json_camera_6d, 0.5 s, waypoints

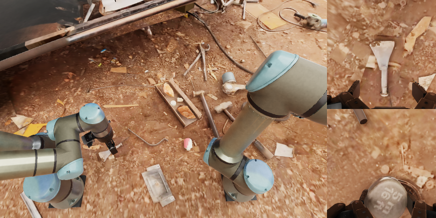R 497 -12 1066, -1 52 86, -70 60 -37, 64. L -259 175 903, -1 52 85, -53 -73 44, 87. Camera 936, 0 -52 -86
{"right": {"position": [0.497, -0.012, 1.066], "rotation": [0.710, 0.606, -0.358, -0.704, 0.603, -0.375], "gripper": 0.064}, "left": {"position": [-0.259, 0.175, 0.903], "rotation": [-0.849, 0.446, -0.282, -0.528, -0.727, 0.439], "gripper": 0.087}}

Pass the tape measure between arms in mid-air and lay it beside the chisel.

{"right": {"position": [0.499, -0.051, 1.003], "rotation": [0.712, 0.605, -0.357, -0.703, 0.606, -0.373], "gripper": 0.024}, "left": {"position": [-0.259, 0.175, 0.903], "rotation": [-0.850, 0.445, -0.281, -0.527, -0.727, 0.440], "gripper": 0.088}}
